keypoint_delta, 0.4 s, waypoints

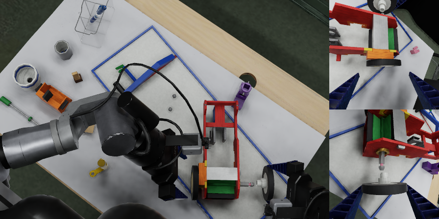R 253 1137 98, -58 74 36, 2 -43 90, 84. L 47 1106 113, 57 77 -29, -1 -35 -94, 102. Camera 1197, 0 97 24, 100 0 0

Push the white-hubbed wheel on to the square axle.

R502502499501482537499517463 L524528488496505497496503507
